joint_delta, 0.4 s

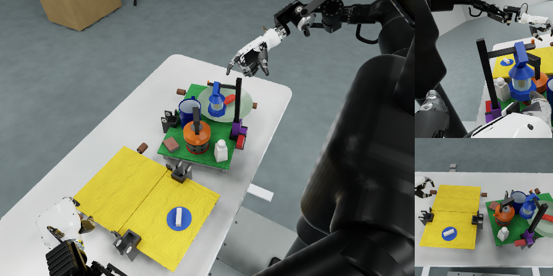R joints 33 -65 45 79 -43 49 14, 352 -228 195, -27 94 -20, 94 21 -25, 96, tips -15 88 202, -11 198 203, -29 117 165, -49 121 160, -70 124 156. L joints -56 46 -4 -55 80 13 -19, 528 300 59, 25 -55 -80, 91 -14 38, 37, tips 19 101 206, 21 169 209, 30 114 157, 51 119 153, 72 124 149. Camera 112 398 697, 33 -55 -77, -86 -51 0

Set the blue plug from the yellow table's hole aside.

R559497454504508492494454t498518500i495481510 L478543520424537488513533t499491500i499509499
